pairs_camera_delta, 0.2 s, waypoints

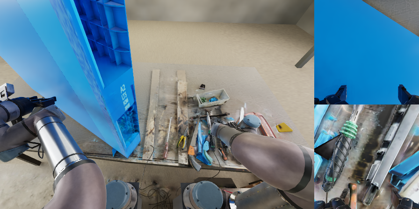R 499 276 964, -2 62 78, 97 -20 17, 73. L -552 -32 683, 1 -30 95, -100 -3 0, 87. Camera 990, 2 -62 -78

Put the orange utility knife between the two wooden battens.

R: position x=-23 y=+70 z=-35 rotation rx=-0.1 ry=-0.2 rz=-0.1 grip=-1
